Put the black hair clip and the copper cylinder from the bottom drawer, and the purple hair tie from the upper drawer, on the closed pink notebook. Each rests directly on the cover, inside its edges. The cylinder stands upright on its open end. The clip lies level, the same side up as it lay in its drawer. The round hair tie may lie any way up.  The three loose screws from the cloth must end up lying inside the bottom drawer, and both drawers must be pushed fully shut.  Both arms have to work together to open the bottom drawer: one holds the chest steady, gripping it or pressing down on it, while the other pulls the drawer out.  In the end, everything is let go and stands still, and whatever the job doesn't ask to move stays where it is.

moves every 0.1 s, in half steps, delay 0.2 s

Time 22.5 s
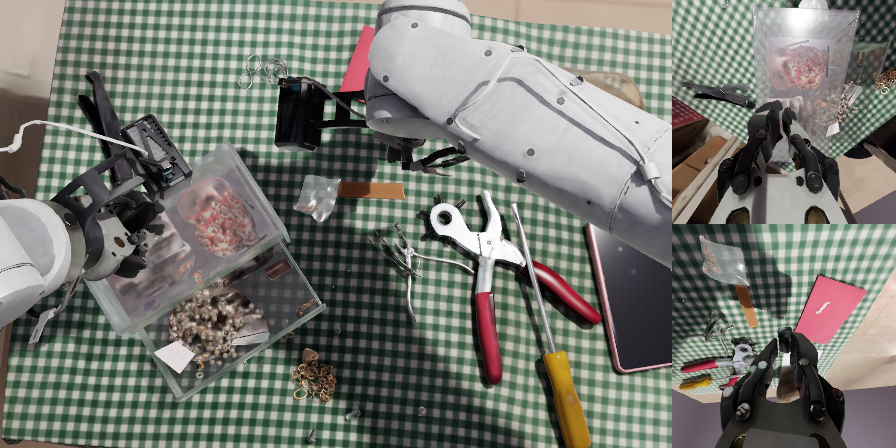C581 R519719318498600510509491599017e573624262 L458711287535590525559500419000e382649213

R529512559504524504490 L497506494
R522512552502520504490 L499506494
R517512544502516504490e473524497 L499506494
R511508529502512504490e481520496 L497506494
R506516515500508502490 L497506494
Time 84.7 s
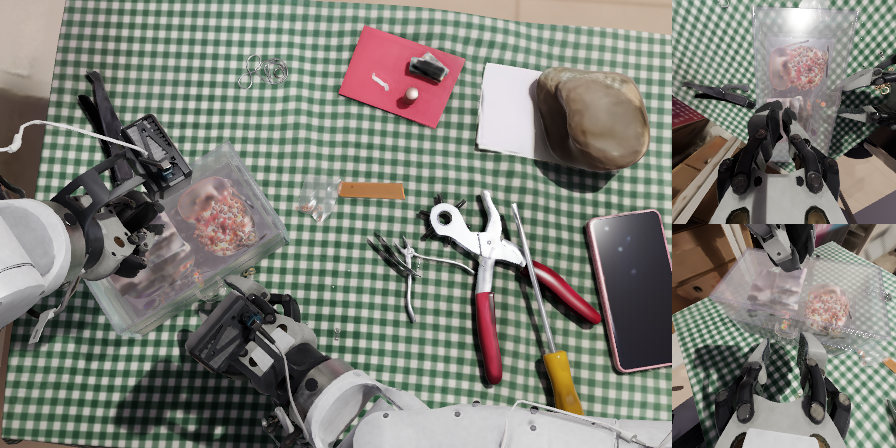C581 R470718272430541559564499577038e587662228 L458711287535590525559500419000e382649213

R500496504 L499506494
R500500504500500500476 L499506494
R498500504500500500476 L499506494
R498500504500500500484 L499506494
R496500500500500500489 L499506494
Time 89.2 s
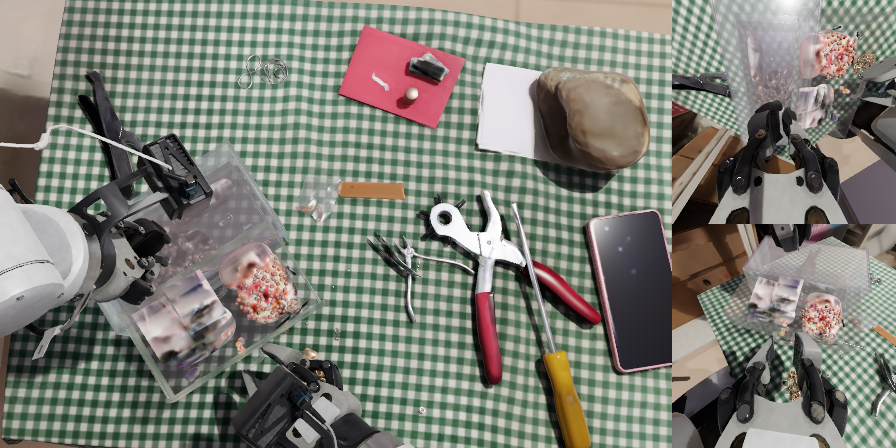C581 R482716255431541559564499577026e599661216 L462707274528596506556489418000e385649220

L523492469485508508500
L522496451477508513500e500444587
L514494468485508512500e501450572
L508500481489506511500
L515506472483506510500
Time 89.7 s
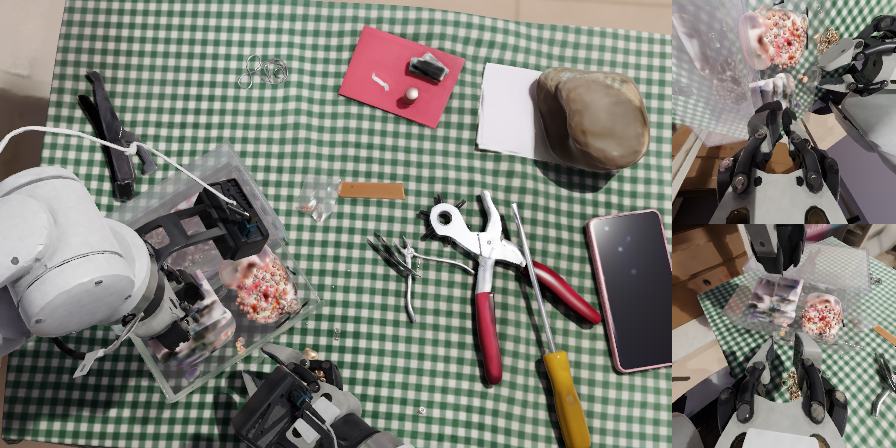C581 R482716255431541559564499577026e599661216 L468706263518597486551479417000e387643236

L519508470483506510500e524476552
L510506483491504507500
L507508491493504505500
L507510489493504505500e515486526
L507510491495504505500e513480529
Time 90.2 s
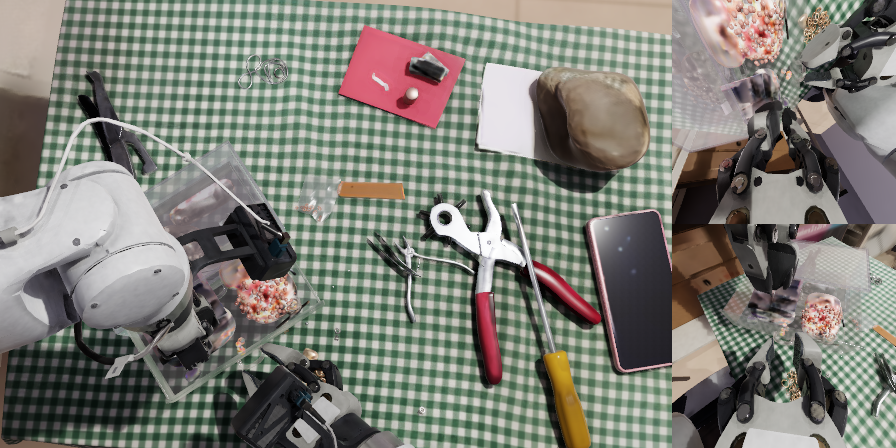C581 R482716255431541559564499577026e599661216 L470708256510596473550472418000e391638246

L504510496495502505500
L505510495494502503500
L505508493494502503500
L505506493e511476527
L504504498e507472523
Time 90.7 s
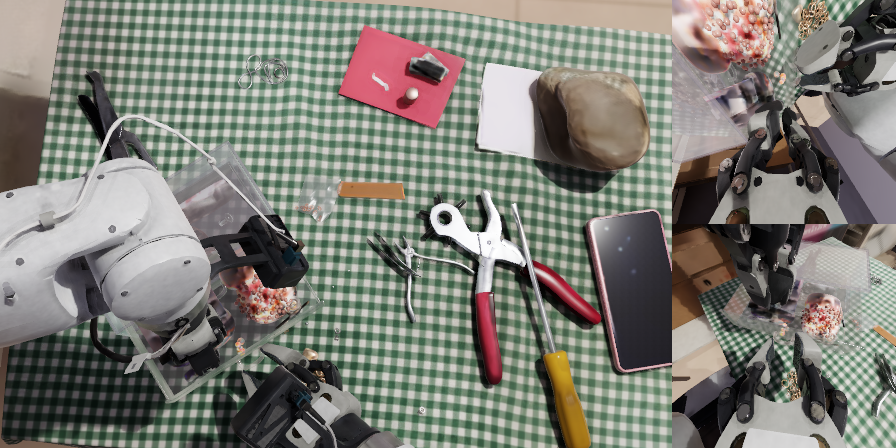C581 R482715255430541559564499577026e599661216 L472711254506594468550469419000e394636250

L497500506
hold
hold
hold
hold
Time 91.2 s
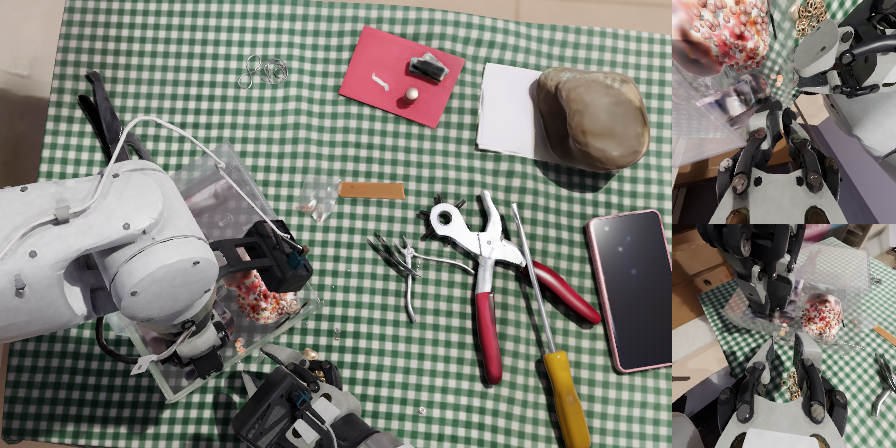C581 R482715255430541559564499577026e599661216 L472711253506594467549469419000e396634253

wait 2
L504516500
L508534499
L505540495
L503536494e516488518
L502530496e513480523
L494524503
L493514505
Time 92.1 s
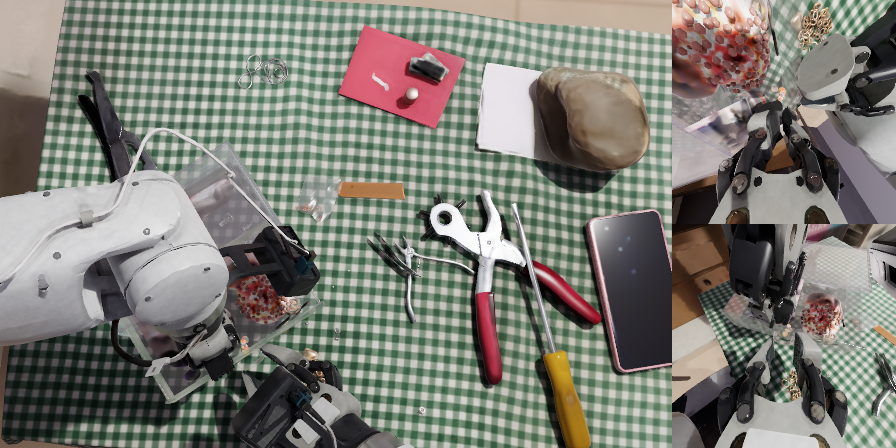C581 R482716255430541559564499577026e599661216 L474719253506594467549468419000e397634254

L491506511
L489502513e502478514
L488500516e502472518
L486486502498502500515
L490472483496502498515
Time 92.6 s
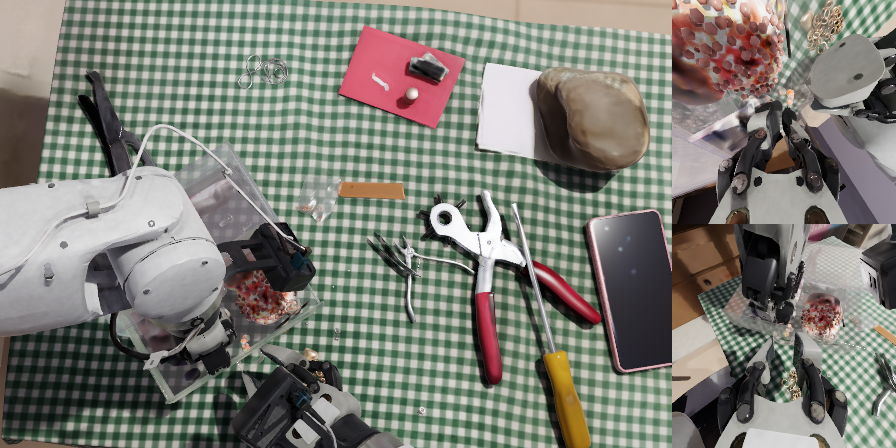C581 R482716255430541559564499577026e599661216 L472721255506594467549468419000e397631256

L491478479494502497512
L492490487493500495500
L491498489493500495500e490482501
L490500487493500495500e492482503
L487500489494502497500
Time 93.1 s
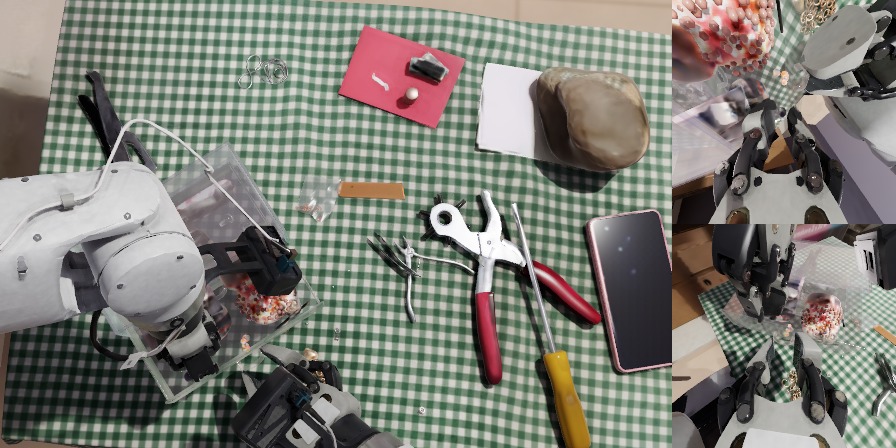C581 R482716255430541559564499577026e599661216 L470717251510592462548462421013e395628255

L491500491494502499500
L495500495
L498500496
hold
hold
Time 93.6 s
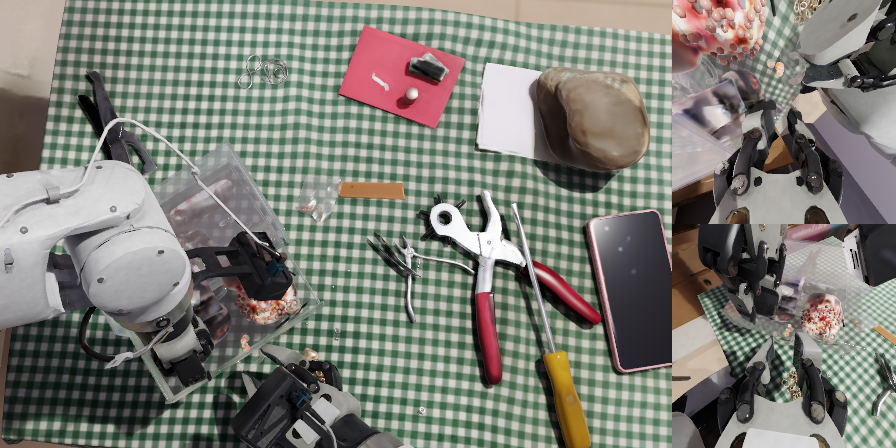C581 R482716255430541559564499577026e599661216 L468717250510590459547459422013e393626255

hold
L498508496
L500514496
L500512496
L502510498
L502512496
L502514496
L502514496e507496507
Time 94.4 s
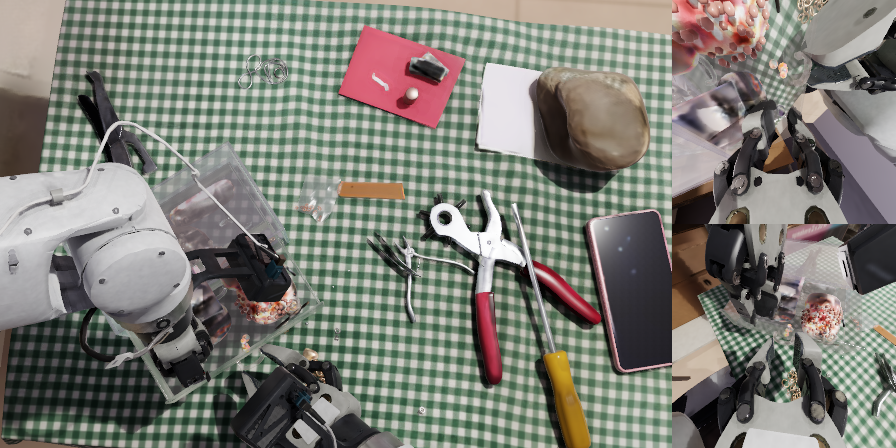C581 R482716255430541559564499577026e599661216 L468719249510590459547459422013e394626255

L502510496e505494507
L502504496
L502502496500500498493
L502502496500500498493
hold
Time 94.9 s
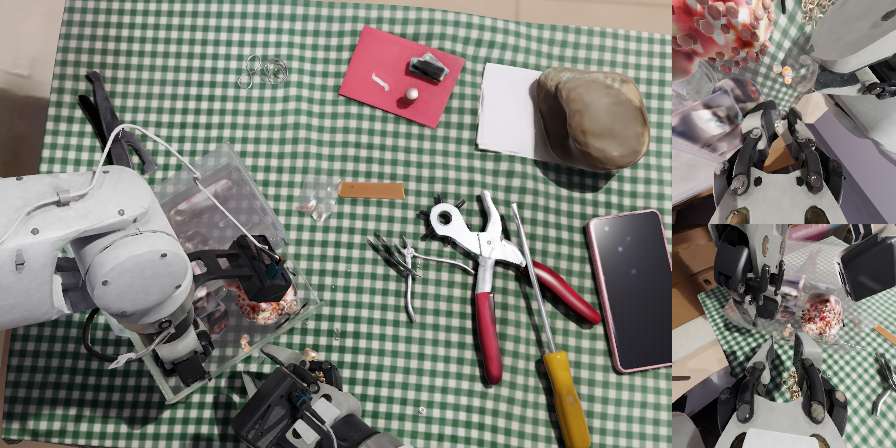C581 R482716255430541559564499577026e599661216 L468721249511590459547459422011e394626256

hold
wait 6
L498486500
L496474504
L501448508
L506430513
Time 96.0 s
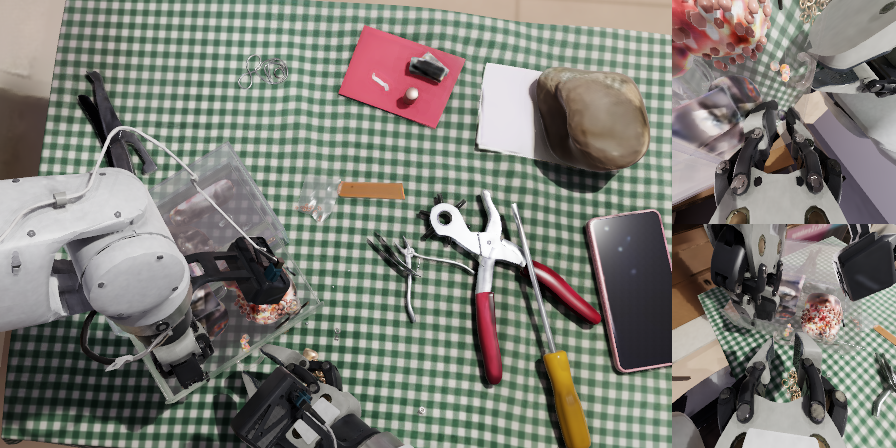C581 R481716255430541559564499577026e599661216 L467719249511590458547458422009e394625256

L506450515
L517474540510494499500
Re503504488 L527482561514490498500e514480518
Re502504486 L532482567516490496500e516478520
R504506496498500500514 L528488567516490498500
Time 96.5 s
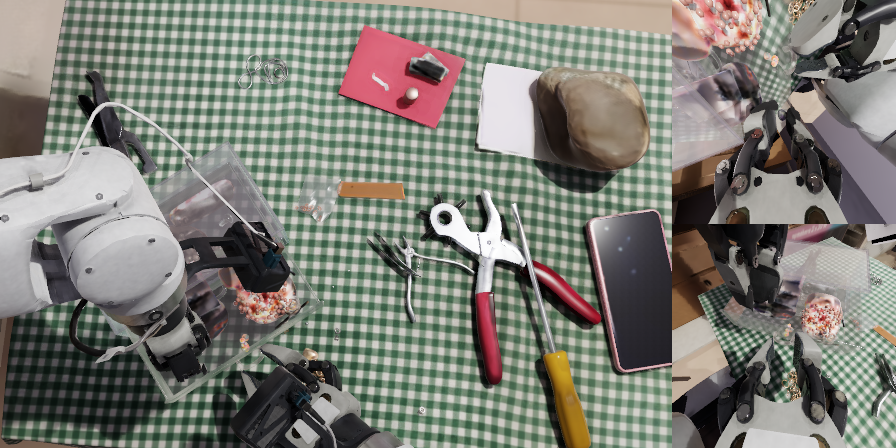C581 R481715255430540559564498577026e599661216 L470709254513591462549461422009e393621257

R504506496498500500513 L532494569516488498500
R504506496498500498510 L537492576518488496500
R502504496 L524492552512492497500
L524492553512492499500
L530494565514490498500
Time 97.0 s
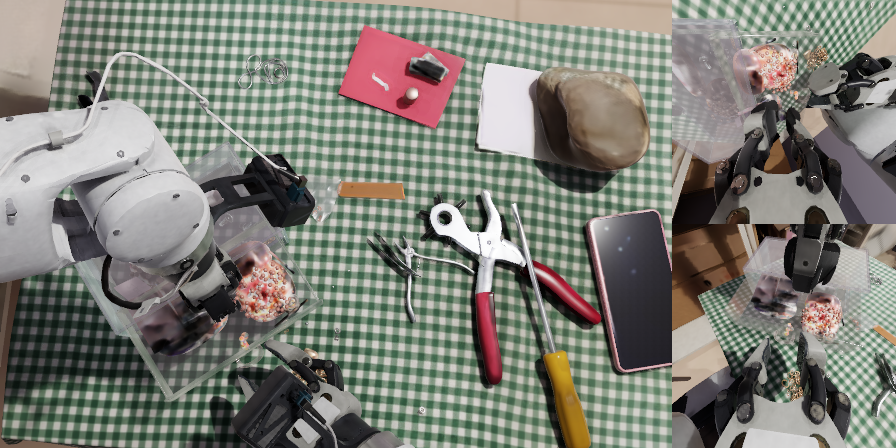C581 R482715255430541559564499577038e599661215 L477708269517595474554469422009e398619261

L537492578518488496500
Re503504488 L524492552512490497500
R491502513e493508493 L524492552512492497500
R483502526 L530494565516490498500
R478500535 L537492576518488498500
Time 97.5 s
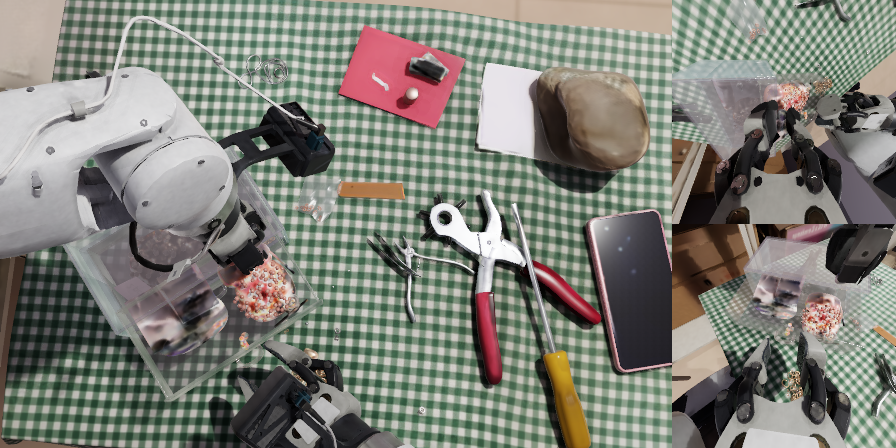C581 R481715255430541559564499577038e599661214 L483708280520597484559475423009e402619263

R485498524 L524492552512492497500
R485498526 L524496552512490497500e517512504
R480500533 L530500565516488496500
R477498541 L538502570516488496500
R485498528 L522500548510492497500
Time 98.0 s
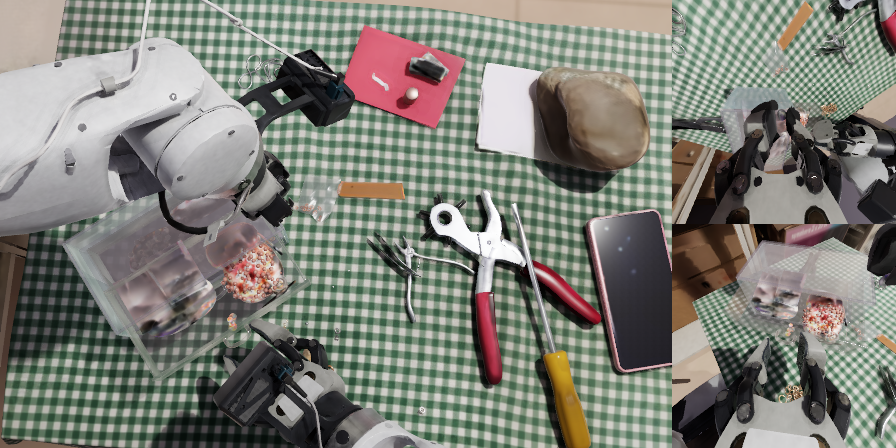C581 R476716262430542559564500577038e595663217 L491708296524597499565483426009e408621266

R487498526 L524506546510492497500
R481500530 L529514559514488496500
R478498537 L536516568518488496500
R487498526 L522510546510492499500
R492498517 L521512544510490499500
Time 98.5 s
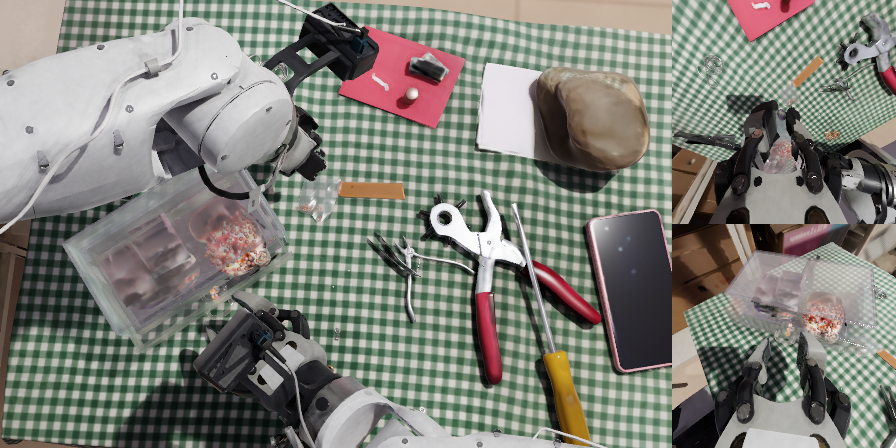C581 R473716268430541559564500577038e591664220 L498710308526596510570489429009e415623268

R493500511 L527516557514488496500e536526500
R493498513 L534520564516488496500
R495498509 L521512542510492497500
R495498511 L521512544510492499500
R493500511 L527516559514488496500
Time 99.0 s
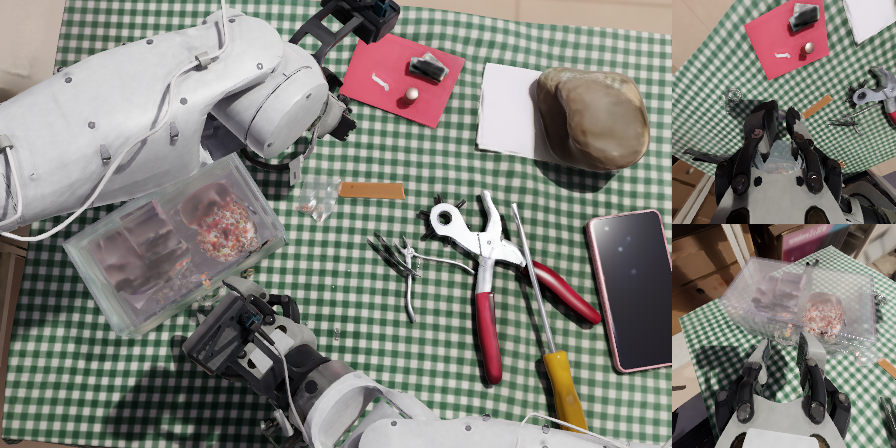C581 R471716271430541559564499577038e589665222 L505715320526594523575495434009e425629268

R493500513 L536520566516486496500
R497500508 L519514544510490499500
R499498506 L519514542510492499500
R499498506 L520518552512490497500
R499498506 L524520548510490497500
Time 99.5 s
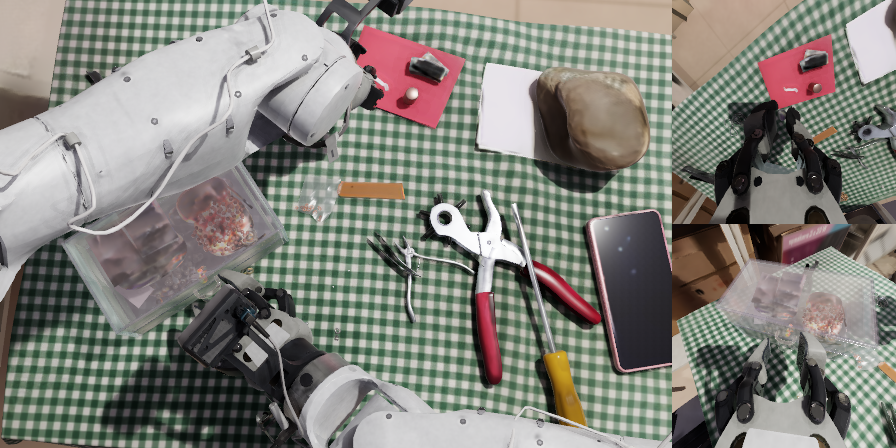C581 R470716272430541559564499577038e588665222 L511720333526590535580501440009e436632267

R500498504 L514514535506492499500
R500498504 L507518521
L502522516
L501522512502498500500
L501518510
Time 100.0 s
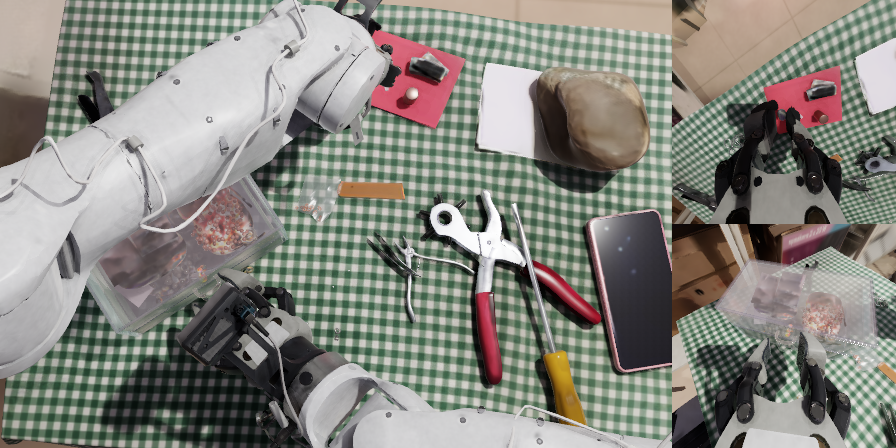C581 R470716273430541559564499577038e588665222 L515726340525588540582502443009e447635265

L499516508
L497508506
L497508506
L499510506
L498512504
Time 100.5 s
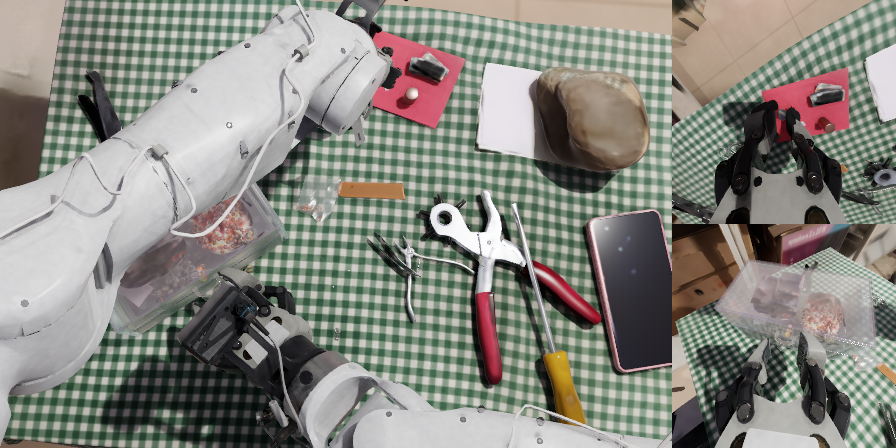C581 R470716273430541559564499577038e588665222 L516729341525588541583502444009e452637263

L498510504
L498506504
L496504502
L494504501500498500513
L494504499500498500513
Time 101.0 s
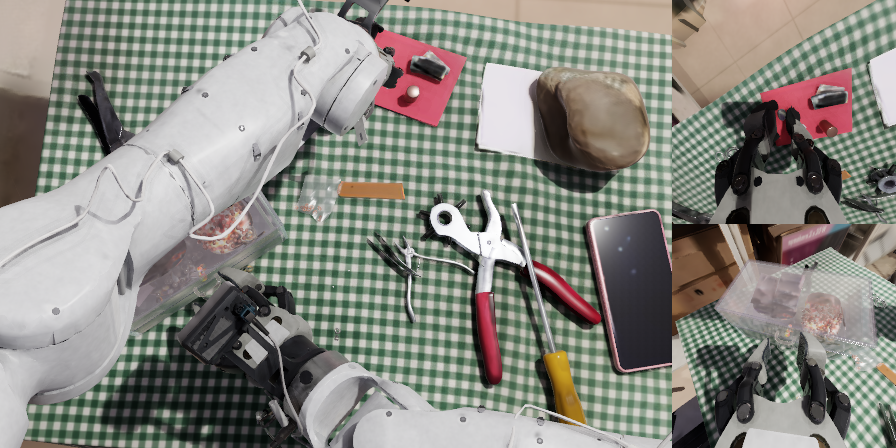C581 R470716273430541559564499577038e588665222 L517731342526587541583502444009e455637262

L496502498500498500509
L498498504
L498498504
hold
hold
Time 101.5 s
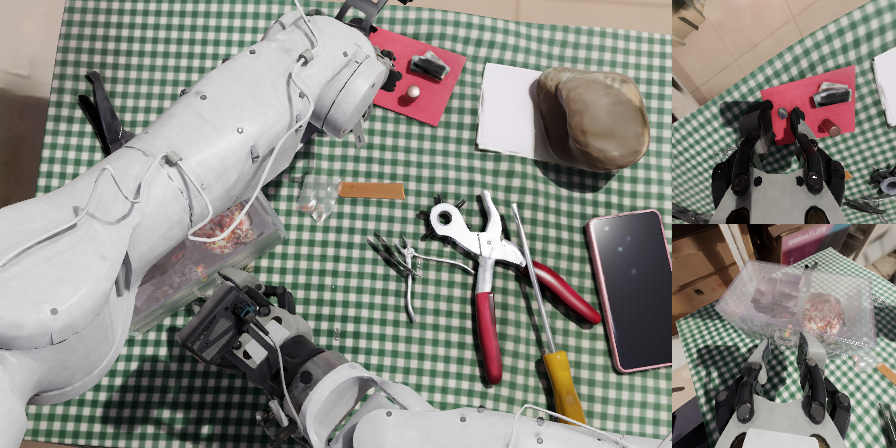C581 R470716273430541559564499577038e588665222 L516732341525588541583503444021e454637262

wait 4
R514496484 L498484496
R528492468 L495468493
R530494460 L497454490
R522498465 L501452490
R517498472 L501456492
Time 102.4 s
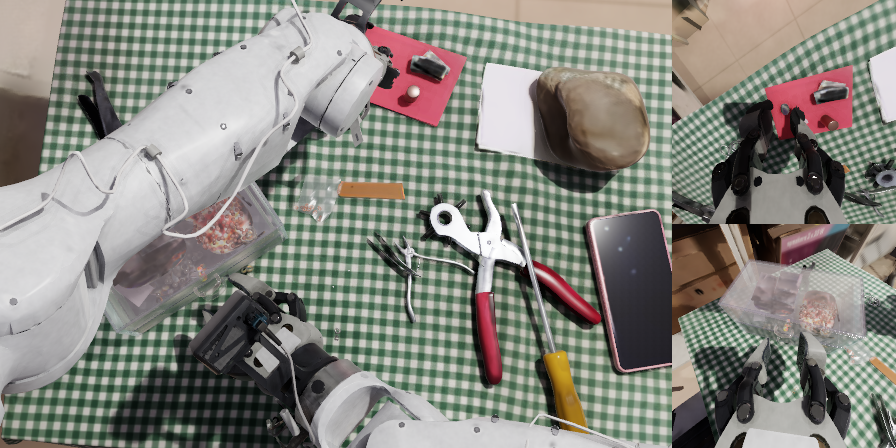C581 R473714271431541559565498576038e591664221 L515727341524588542583503445021e449636264

R514500478 L499468492
R506502485 L499474494
R501502492 L499480494
R499502492 L500482496
R499502492 L500486496
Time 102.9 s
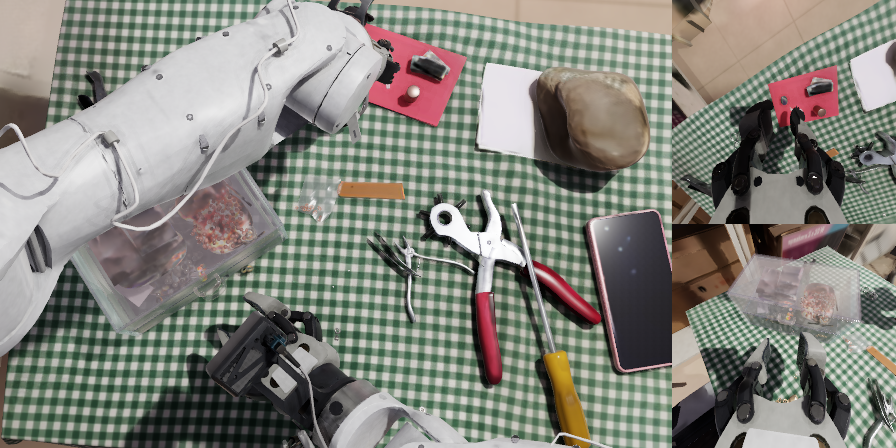C581 R476713267431541559564499576038e595663219 L514719339525587542583503444021e441633267

R499504492 L500486496
R499504492 L498486496
R500502496 L498486496
L500490498
L502496498
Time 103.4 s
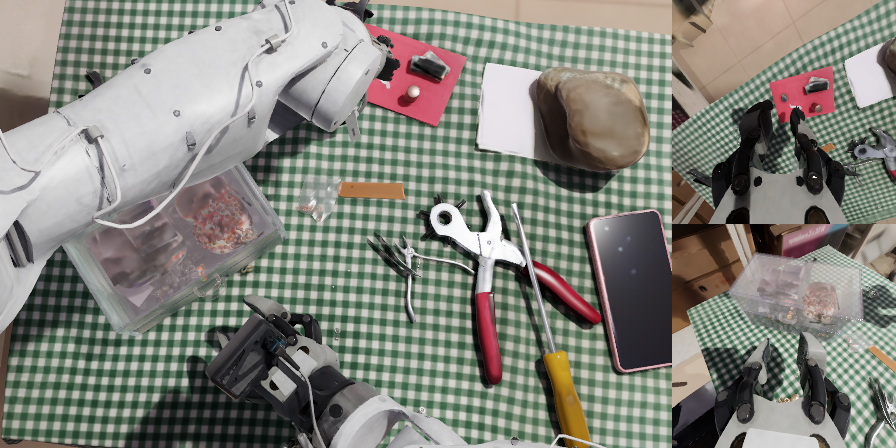C581 R476713266430541559564499577038e595663219 L514714339525587542583503444021e438631268

hold
hold
hold
hold
hold
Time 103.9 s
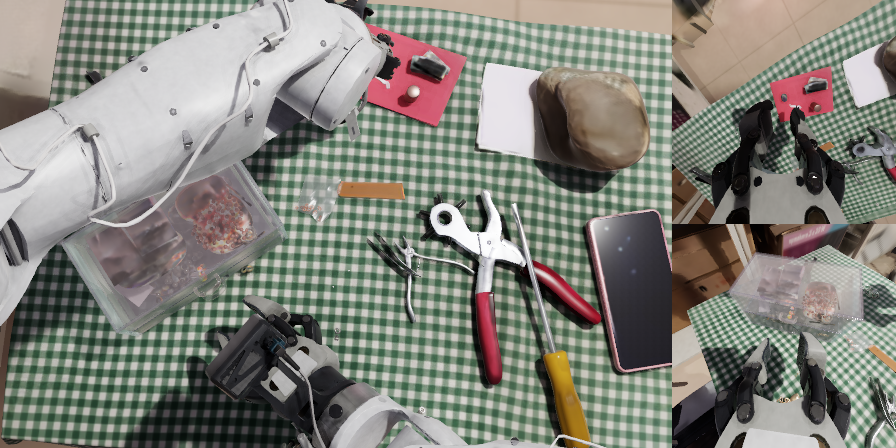C581 R476713266430541559564499577038e595663219 L514714339525587542583503444021e437631268

hold
hold
hold
hold
hold
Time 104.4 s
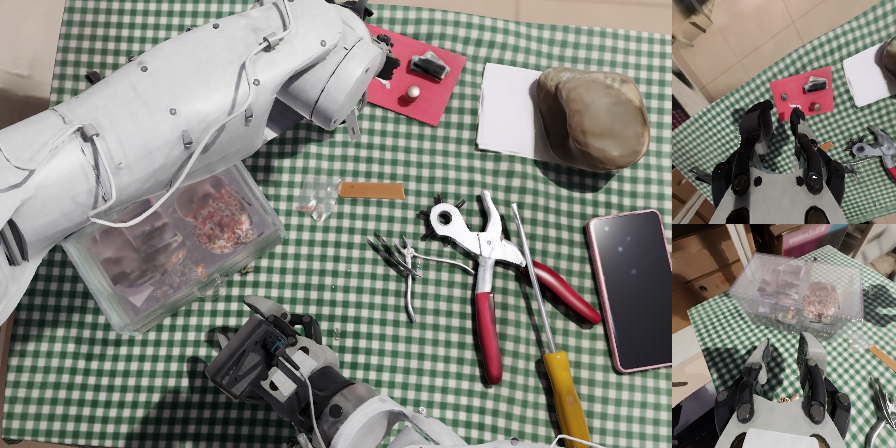C581 R476713266430541559564499577038e595663219 L514714338525587541583502444021e437631268

hold
hold
hold
hold
hold
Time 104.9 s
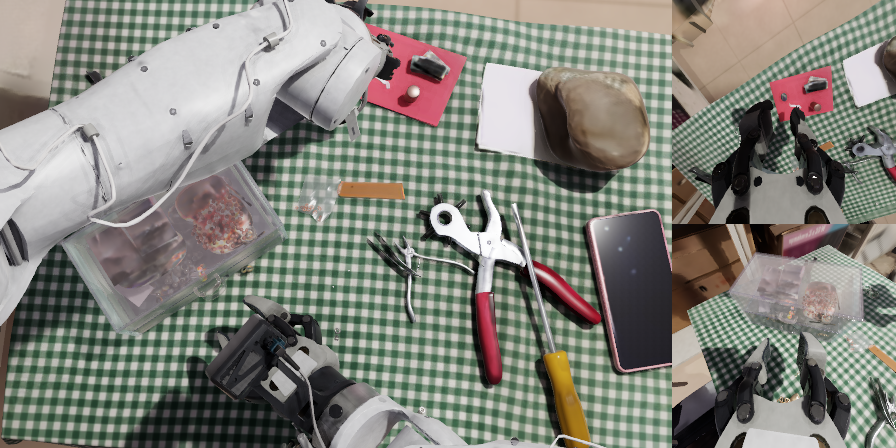C581 R476713266430541559564499577038e595663219 L514714338525587541583502444021e437631268

done
